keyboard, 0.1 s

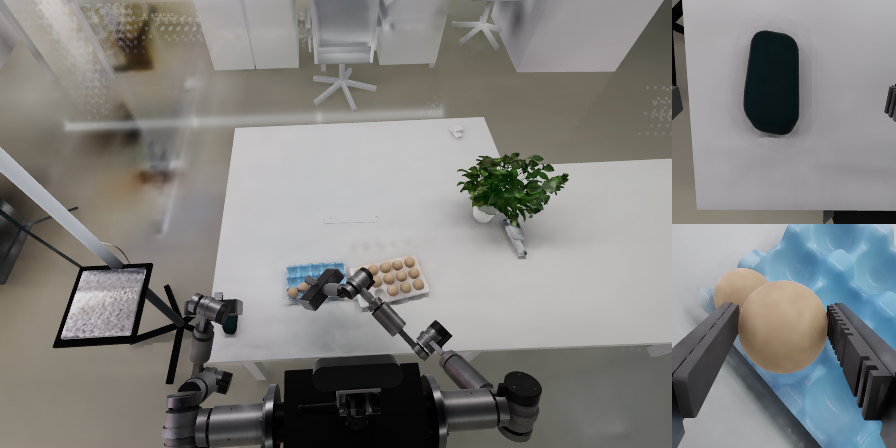R -117 1303 579, -51 76 39, 61 1 79, 38. L -382 1250 462, -2 96 28, 100 1 5, 92. Camera 1393, 0 83 55, 100 0 0

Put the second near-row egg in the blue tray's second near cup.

R> d3 f7 l1 x6
